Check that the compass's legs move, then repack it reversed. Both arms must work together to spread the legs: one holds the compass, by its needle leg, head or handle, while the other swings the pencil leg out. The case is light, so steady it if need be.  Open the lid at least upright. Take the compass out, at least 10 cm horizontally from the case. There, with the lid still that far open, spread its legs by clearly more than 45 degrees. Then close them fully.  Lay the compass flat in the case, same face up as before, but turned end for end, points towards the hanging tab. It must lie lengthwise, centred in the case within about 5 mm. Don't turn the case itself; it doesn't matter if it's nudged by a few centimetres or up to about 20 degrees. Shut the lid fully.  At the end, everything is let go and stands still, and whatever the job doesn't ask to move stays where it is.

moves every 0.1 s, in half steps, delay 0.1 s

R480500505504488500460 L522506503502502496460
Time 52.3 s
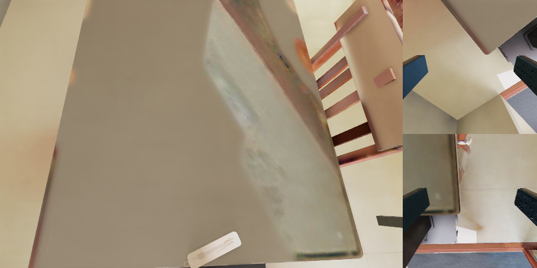C569 R615619247500600503600500502094e646580203 L402596238502600496579496439094e371560201

R455500512510474500460 L546514508504506492460
R419500524518454501463 L581524518509512488468e508502504
R392500535522440499476e481484519 L605530525511514484482e514506507
R376502532524434499489e477482521 L621534524511516480495
R369498526526432501500 L627534522511516480500
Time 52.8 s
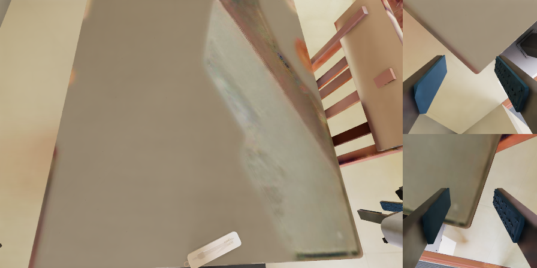C569 R599620252498599514595498532046e642579206 L417600242510599501574493433052e373562202

R361498513526430501500 L631536514513516481500
R362500505526430501500 L634536510513518481500
R364500492526430501500 L634536502511518480500
R369498480524432501500 L630534498511516480500
R371498470526430501500e476494509 L633534490513516479500
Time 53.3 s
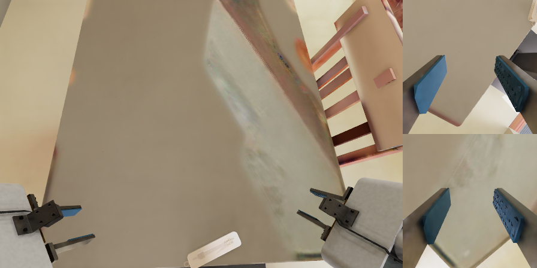C569 R565620255483593531555483582046e631580209 L451610246528595509561489422052e387574203

R376498460526430501500e482492509 L631534484513516479500
R390498451524432499500 L625536474511516480500
R395498443526430501500 L626536468511518480500
R409506434524434501500 L608542459509514484500
R421512428520440501500 L590548452507508488500
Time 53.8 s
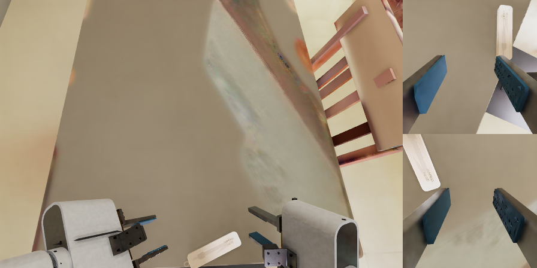C569 R534620246461585534495461592046e626580210 L485619241547587514546489412052e400587198

R451534432514460501500e510504492 L570548451504506494500
R479552439508478502500e521512485 L550546452
R498546452504490500500 L534536460e543546448
R506536460 L524526465e543544446
R503518478 L515514479
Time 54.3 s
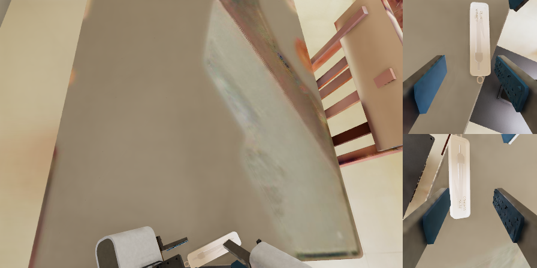C569 R523630229451582530466451580046e628583206 L501632229552584515542490410052e410600187

R500504492e508494502 L506502492
R498498496e506490506 L504498498
R496498496 L504500500
R496500496 L504500500
R498498496 L506498498
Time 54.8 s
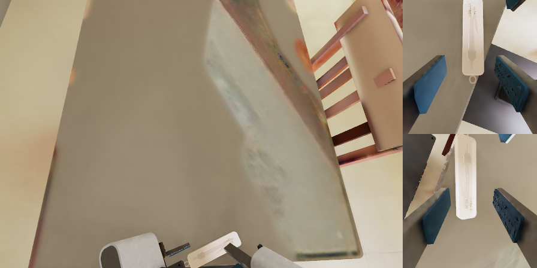C569 R524631227451582530466450580046e629583206 L502633227552584514542489410052e413603183

R498498496 L504498498
R496498498 L504498500
R496498498 L504500500
R498498496 L504498498
R498500496 L506498498
R496500496 L504500498
R496498496 L504498498
R494504498498498502500 L520510499508500500493
R492512502 L536522500516500505493
R492518502500496502500 L538532500514500505500e546524462
R490520502e506492504 L538534506510500502500e548526456
R490518502e504488508 L530530503
R492514500 L520520503
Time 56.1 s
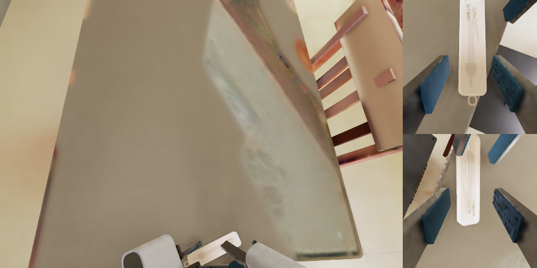C569 R522636228450582528465451579046e630583206 L509640228548584523542500409045e420606177

R494506498 L512510503
R496500498 L508500498e513506489
R496498498 L504498498e511506488
R496498496 L504498498
R498498496 L504498500
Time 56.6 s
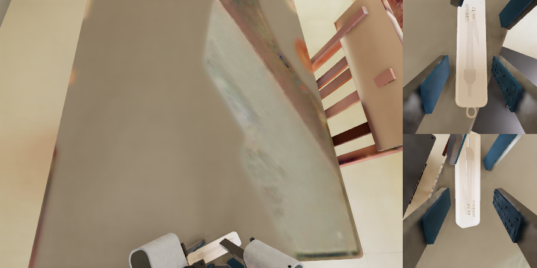C569 R522637229450582528465451580046e630583206 L510642229549584523542500409045e422607175

R498498496 L506498500
R496498496 L506498498
R496500496 L504498498
R498500496 L504498500
R496498496 L504498498
R496498498 L506498498
R496498498 L506498500
R498498496 L504498500
R498498496 L504498498
R496498496 L504498498
R496498496 L504498500500500498495
R496498496 L506498500500500498495
R496498496 L506498498500500500493
R498498496 L504498498500500500493
L504498498500502498493
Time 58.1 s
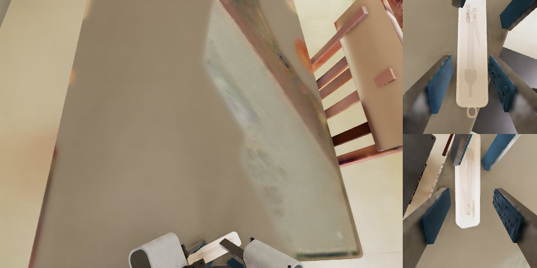C569 R522637229450582528465451580046e630583206 L510642229549584523542500409036e423607175

L504498500500502498493
L504498500502500500493
L504498498502500500495
L506498498500500500495
L506498500500500498506
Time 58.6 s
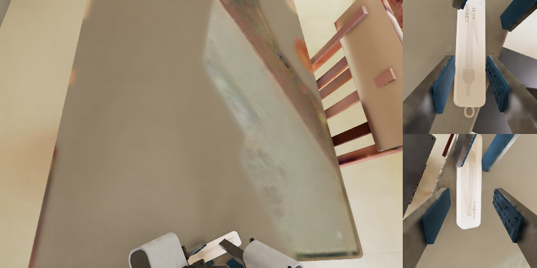C569 R522637229449581528465451580046e630583206 L510642229549584523542500409033e422607175

hold
L504498498
L504498498
L504498498
L504498500
L504498500
L506498498
L506498498
L504498498
L504498500
L504500500
L504498498
L504498498
L506498500
R500502504 L506496500492500498500
R500504506 L504494500486500493500
R498508506 L502496500477500489500
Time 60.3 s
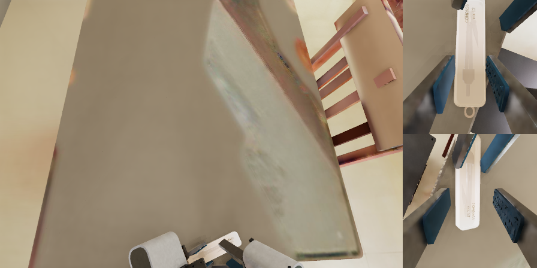C569 R521637229449581528465450580046e630583206 L511642229550584520542496409033e422607176

R498510504 L504494502469502484500
R498506504e500486510 L504490502471500485500
R498506506e499482514 L504492502475500487500
R498504508 L504494502484500491500e481482529
R496504510 L504496502490500496500e477484527
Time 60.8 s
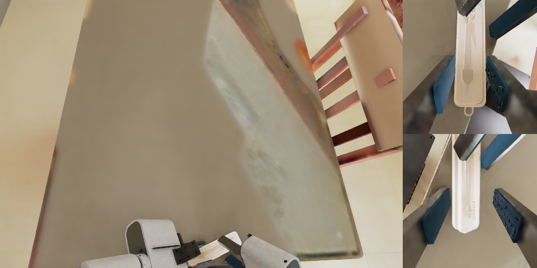C569 R521639231449581528465450579046e630581207 L510641229560580499540469414032e421603181

R494502510
R494500510 L504498500
R498500508 L504498498
R498498506e499484512 L504498498e486494509
Re499484512 Le486494509
